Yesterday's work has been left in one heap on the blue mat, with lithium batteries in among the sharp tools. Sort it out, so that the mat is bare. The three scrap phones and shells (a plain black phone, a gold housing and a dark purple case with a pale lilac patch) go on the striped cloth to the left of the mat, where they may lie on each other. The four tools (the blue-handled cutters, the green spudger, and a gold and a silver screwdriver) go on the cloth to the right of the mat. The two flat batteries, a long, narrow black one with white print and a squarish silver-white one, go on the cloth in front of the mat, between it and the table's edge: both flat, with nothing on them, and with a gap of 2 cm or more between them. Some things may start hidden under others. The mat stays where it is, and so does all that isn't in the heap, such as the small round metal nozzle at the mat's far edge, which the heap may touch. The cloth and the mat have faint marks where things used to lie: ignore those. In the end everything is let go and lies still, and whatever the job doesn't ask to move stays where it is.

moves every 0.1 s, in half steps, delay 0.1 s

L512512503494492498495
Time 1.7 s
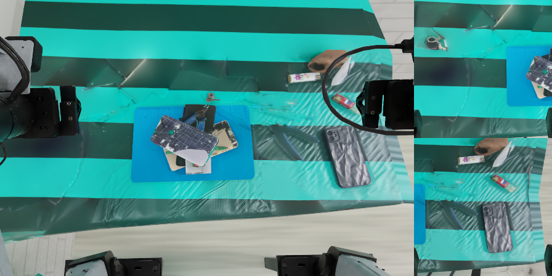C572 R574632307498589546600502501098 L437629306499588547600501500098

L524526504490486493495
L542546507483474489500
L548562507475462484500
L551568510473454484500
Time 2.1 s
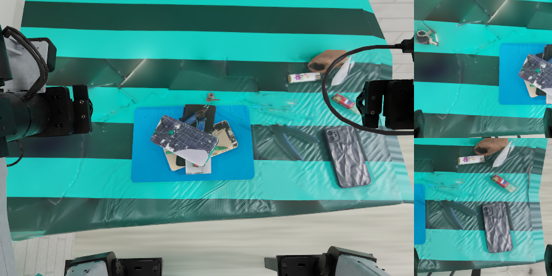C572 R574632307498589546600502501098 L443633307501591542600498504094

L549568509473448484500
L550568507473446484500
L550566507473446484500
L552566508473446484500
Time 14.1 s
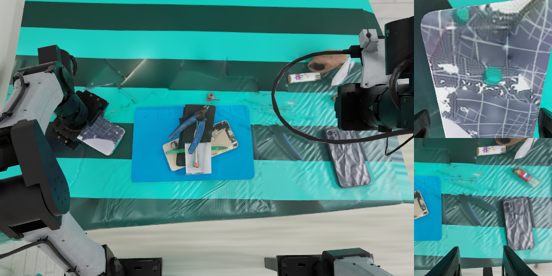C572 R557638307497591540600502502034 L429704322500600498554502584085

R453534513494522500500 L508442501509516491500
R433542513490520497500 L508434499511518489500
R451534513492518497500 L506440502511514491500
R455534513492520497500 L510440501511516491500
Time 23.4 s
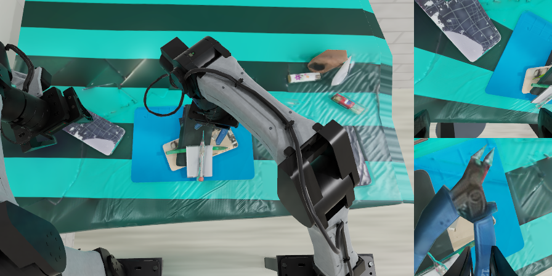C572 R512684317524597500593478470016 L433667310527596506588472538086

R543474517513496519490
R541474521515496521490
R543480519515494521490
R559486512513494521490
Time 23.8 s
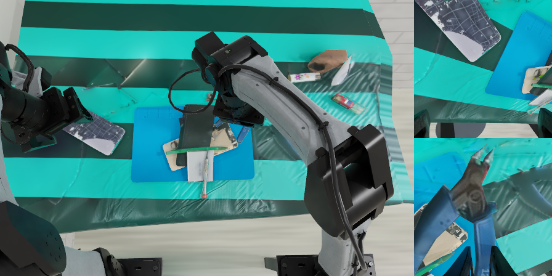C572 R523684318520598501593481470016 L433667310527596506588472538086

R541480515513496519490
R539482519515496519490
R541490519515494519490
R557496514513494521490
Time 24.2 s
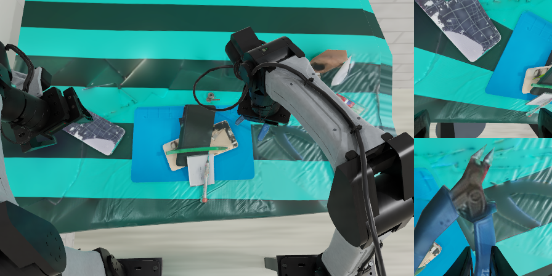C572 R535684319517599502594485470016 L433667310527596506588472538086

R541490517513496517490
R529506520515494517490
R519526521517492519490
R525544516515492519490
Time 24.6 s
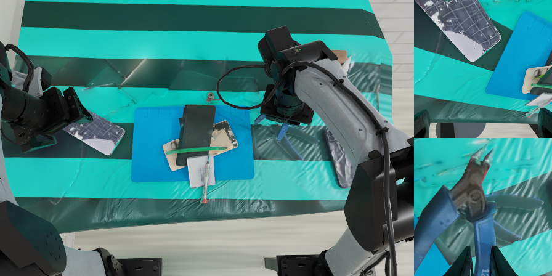C572 R545687319513599502594488469016 L433667310527596506588472538086

R519526521517496517490
R506520528521494517490
R494516532521494517490
R494522526519494517490
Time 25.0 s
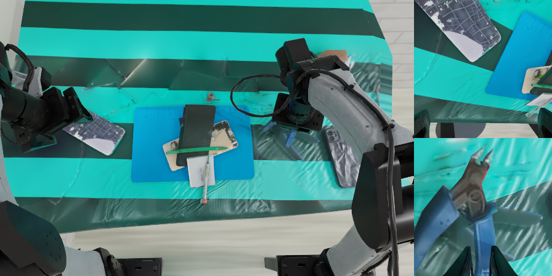C572 R551696319510600501595491470016 L433667310527596506588472538086

R496518526517498515490
R492510526517498513490
R486508523515498511490
R485510519513498511490
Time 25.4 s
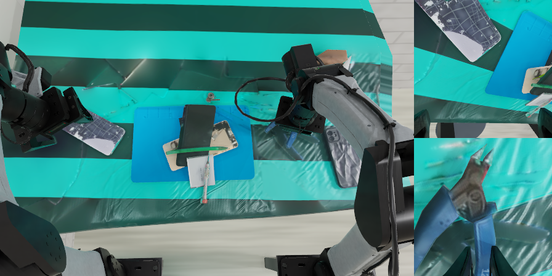C572 R553700320507600504595495471016 L433667310527596506588472538086

R487514517511498511490
R487516515509498509490
R487512515509500509490
R487512513507500509490
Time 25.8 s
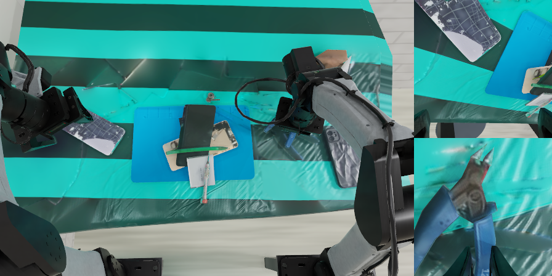C572 R553702320506600506596496471016 L433667310527596506588472538086

R487512511507500509490
R487510511507500509490
R487506509507500509490
R487502511507500509490
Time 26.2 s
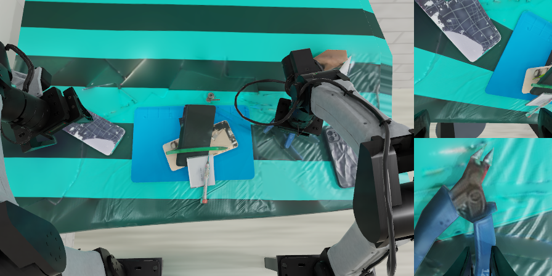C572 R553704320506600506596496471016 L433667310527596506588472538086

R487500511507500509490
R487500511507500509490
R487500509507500509490
R489498507506500506490
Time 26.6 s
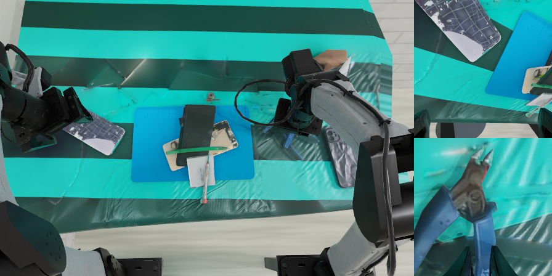C572 R552704321505600507596497471016 L433667310527596506588472538086

R491496507506500504490
R493494508
R495494508
R498494504
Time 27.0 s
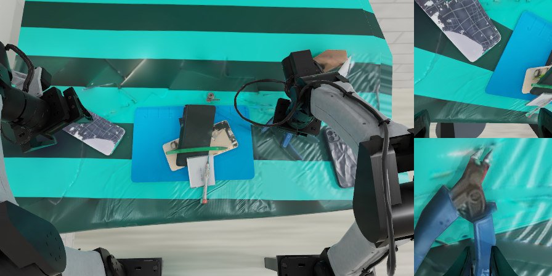C572 R551705321503600508596499471016 L433667310527596506588472538086

R498494504
R498494502
R500494502
R500494500
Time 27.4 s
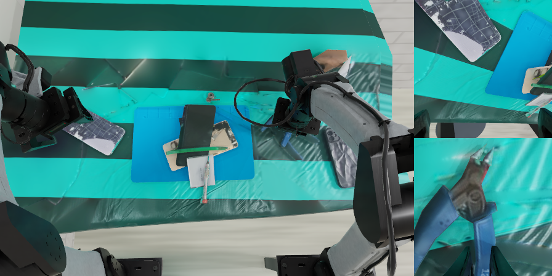C572 R551705322503600509596500471016 L433667310527596506588472538086

R500496498
hold
hold
hold
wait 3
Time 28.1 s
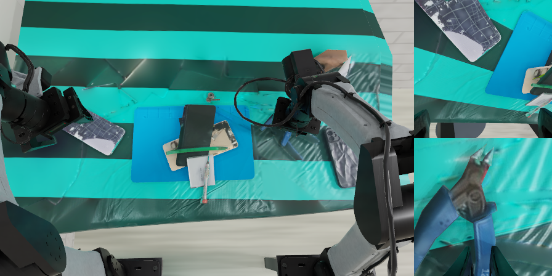C572 R551704322502599510596501471016 L433667310527596506588472538086

hold
hold
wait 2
R502500500500500500514
R502498502500500500514
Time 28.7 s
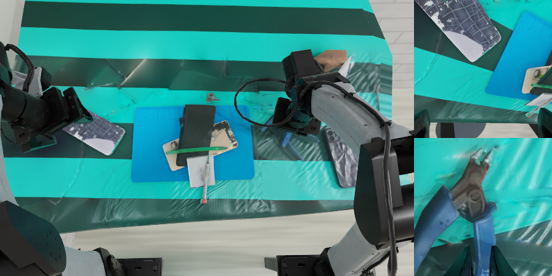C572 R551704322502600509596500471016 L433667310527596506588472538086

R500500500500500500512
R500498502
hold
hold
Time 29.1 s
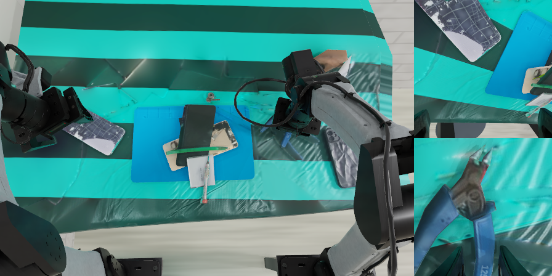C572 R551704322502600509596500471029 L433667310527596506588472538086

R500474502
R500450502502498500500
R477440486506496498506
R456442471508494499506
R443458454504494498500
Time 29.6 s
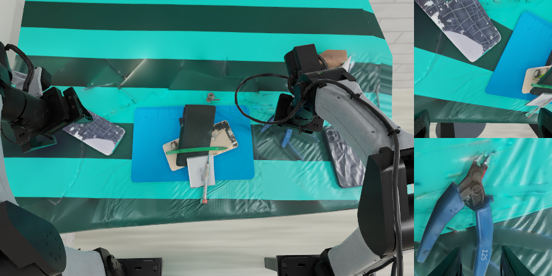C572 R550697322502599513596501472033 L433667310527596506588472538086

R436480439500494498500
R441496432498498496500
R439502432498500496500
R457502453
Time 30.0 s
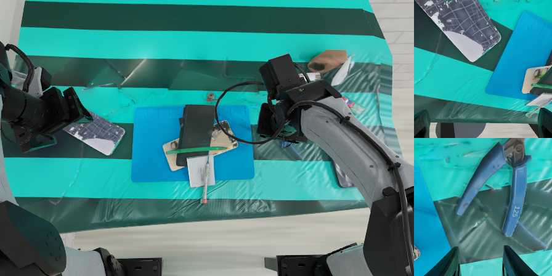C572 R538691314501599516598502479034 L433667310527596506588472538086

R459500457502504496500
R455500453502504496500
R444498442504502494500
R457500455
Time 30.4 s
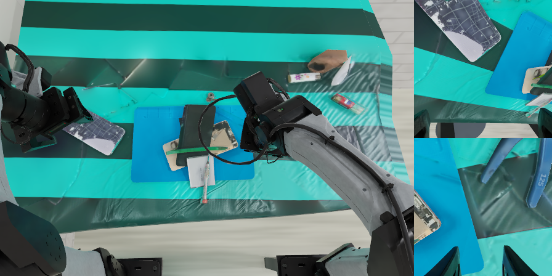C572 R529689306502598519598502481034 L433667310527596506588472538086

R461500457502504496500
R459500455502504494500
R448498446504502494500
R459498457
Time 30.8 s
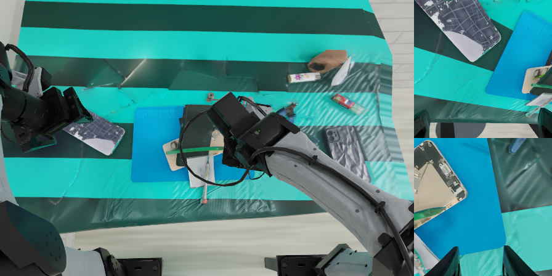C572 R521688301502598521598502482034 L433667310527596506588472538086

R461494461506506496500
R456490463506506496500
R441486456508502497500
R452488469506502498500
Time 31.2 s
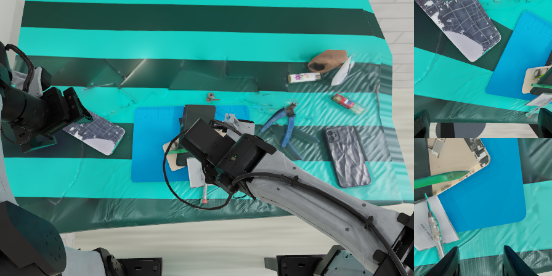C572 R511687291502597523599501486034 L433667310527596506588472538086

R460496475506504496500
R468506476505506492500
R468508476505504492500
R467508478505502492500
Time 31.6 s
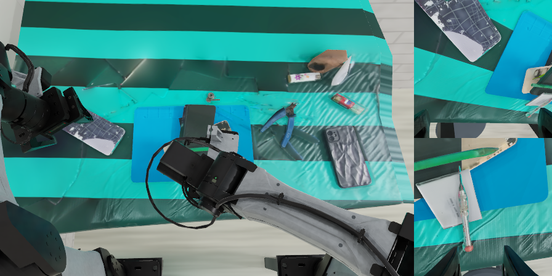C572 R503684285500597526599503487034 L433667310527596506588472538086

R477506484504504494500
R486506493502504494500
R492516499502504494500
R496522506503504492500
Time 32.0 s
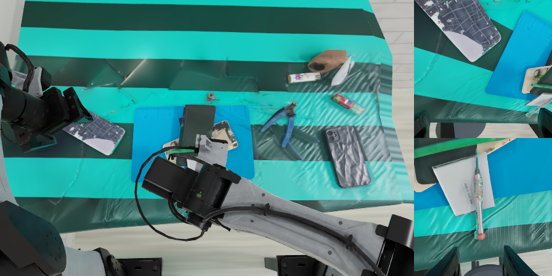C572 R499684282500596527599503488034 L433667310527596506588472538086

R496528506501502492500
R494530506
R492530505
R492530505
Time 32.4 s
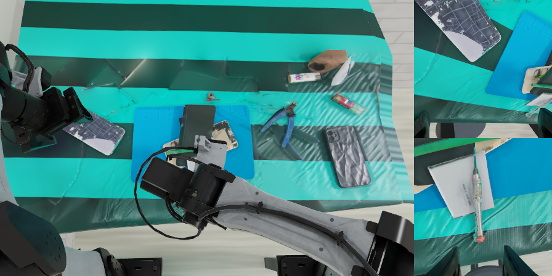C572 R499685283502596527599502486034 L433667310527596506588472538086

R496528504
R500526502
R502524500
R504524500500500494500
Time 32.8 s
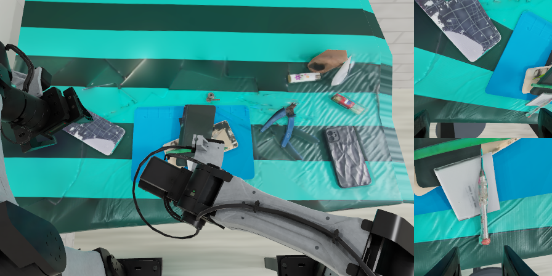C572 R498686283501596528599503486034 L433667310527596506588472538086

R506524498500500494500
R504520498500500494500
R502510500
hold
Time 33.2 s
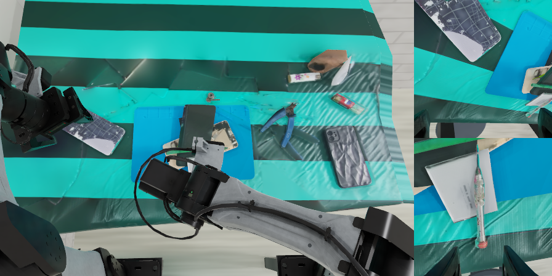C572 R498689283503596528599500486034 L433667310527596506588472538086

hold
hold
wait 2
R495522508502500502500
R493548518502500504500
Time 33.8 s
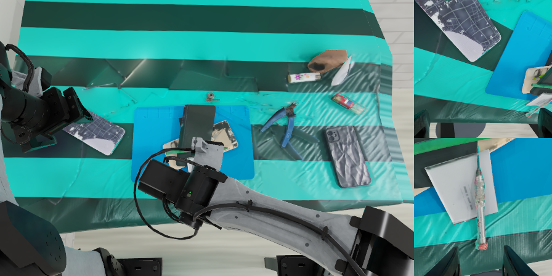C572 R498689283504596528599500486034 L433667310527596506588472538086

R496564522
R498568522
R498550524
R496536522500498504500
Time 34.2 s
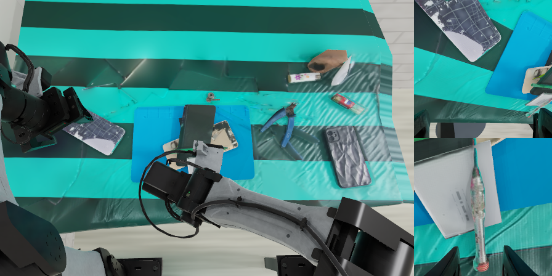C572 R499699285505596528599500485034 L433667310527596506588472538086

R495524516
R497520512
R502514504
R504510502498498498500
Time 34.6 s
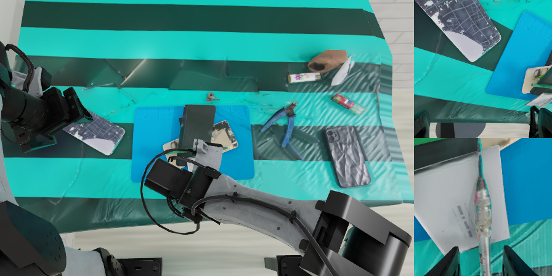C572 R498702287503596529599501485034 L433667310527596506588472538086

R504506502
R504506502
R504504502
R504502502
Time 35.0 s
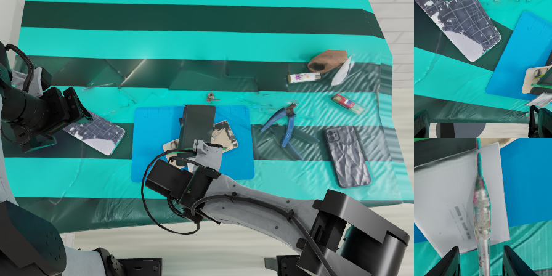C572 R498703286503596529599501485034 L433667310527596506588472538086

R504502502
hold
R502502500498498500465
R500502500498498500465
R500500500498500500486
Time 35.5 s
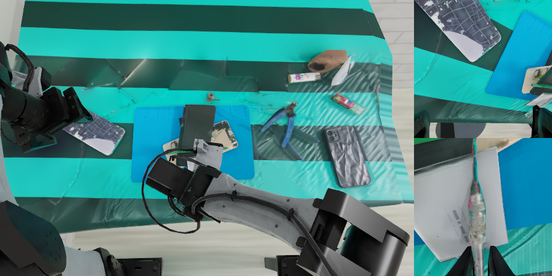C572 R499703287504596529599500486013 L433667310527596506588472538086

R500500498498500500488
R498500498498500500488
R498500498498500502488
R498482496
R498462494
R505426490494502502490
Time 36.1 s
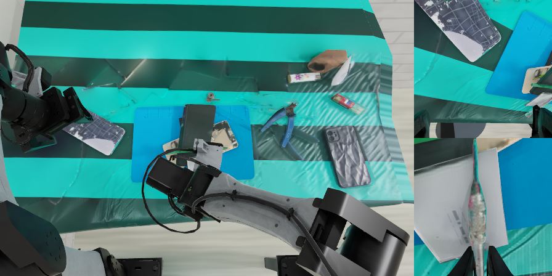C572 R499703287504596528599499486012 L433667310527596506588472538086

R505390492492504505490
R532398506491506507490
R561428516490506505490
R591466518486504499490
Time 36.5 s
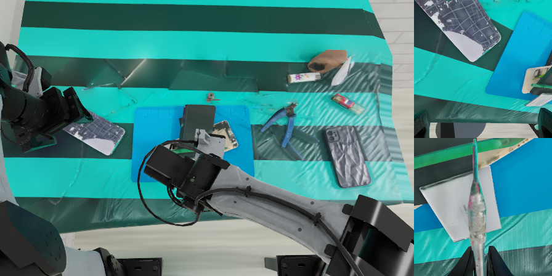C572 R500691288502597525599502484012 L433667310527596506588472538086

R568488505488498497490
R562494504490494499490
R561494510492494503490
R573492521492496505490
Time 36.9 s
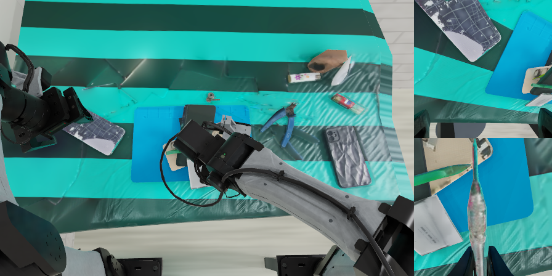C572 R511690291505598519598499480012 L433667310527596506588472538086

R555488518496496506490
R551490516496494506490
R555492516494492506490
R571494523494496506490
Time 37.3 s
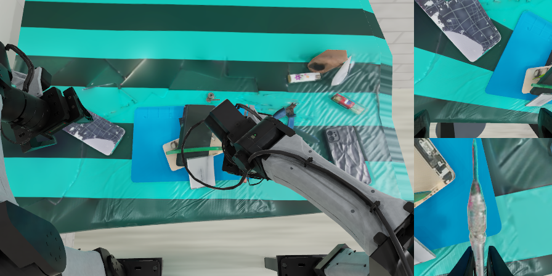C572 R523690296504599514598499478012 L433667310527596506588472538086

R553492518496496504490
R549492515496492504490
R555492516494492506490
R570492525494494506490
